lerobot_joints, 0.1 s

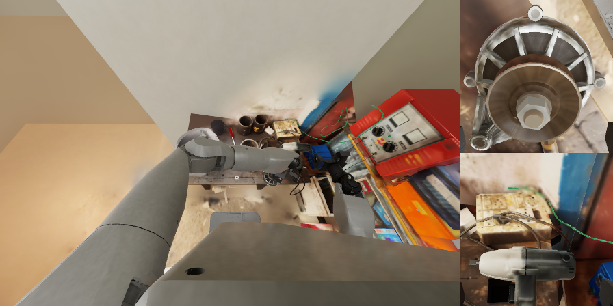R joints 27 -15 -23 109 -16 -17 15, 461 -462 281, 94 -2 -35, -2 -100 3, 89. L joints 57 -1 -105 -72 -7 44 59, 397 -235 141, 1 -1 -100, -82 57 -1, 89. Torso joints -83. Base. Camera 159 61 924, 44 0 -90, 0 -100 0
{"right_j1.pos": 27.4, "right_j2.pos": -14.6, "right_j3.pos": -22.6, "right_j4.pos": 109.1, "right_j5.pos": -15.7, "right_j6.pos": -17.1, "right_j7.pos": 15.3, "right_grip.pos": 99, "left_j1.pos": 57.3, "left_j2.pos": -1.0, "left_j3.pos": -105.4, "left_j4.pos": -72.0, "left_j5.pos": -7.1, "left_j6.pos": 44.3, "left_j7.pos": 58.7, "left_grip.pos": 99, "t1.pos": -83.1, "forward.pos": 0.0, "left.pos": 0.0, "turn_left.pos": 0.0}

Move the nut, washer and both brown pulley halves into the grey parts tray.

{"right_j1.pos": 27.4, "right_j2.pos": -14.6, "right_j3.pos": -22.6, "right_j4.pos": 109.1, "right_j5.pos": -15.7, "right_j6.pos": -17.1, "right_j7.pos": 15.3, "right_grip.pos": 99, "left_j1.pos": 56.9, "left_j2.pos": -1.0, "left_j3.pos": -105.3, "left_j4.pos": -71.1, "left_j5.pos": -7.1, "left_j6.pos": 43.4, "left_j7.pos": 58.7, "left_grip.pos": 99, "t1.pos": -83.1, "forward.pos": 0.0, "left.pos": 0.0, "turn_left.pos": 0.0}
